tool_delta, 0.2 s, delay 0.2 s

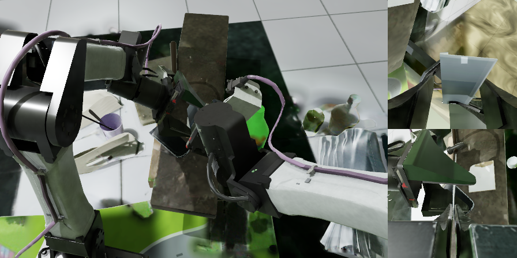R 8 565 403, -19 38 90, 86 50 -3, 3. L 11 588 432, 86 51 -5, 49 -78 40, 62. Camera 701, 0 82 57, 100 0 0

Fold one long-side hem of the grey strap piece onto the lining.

R500500500500500500497 L500504495501501512485
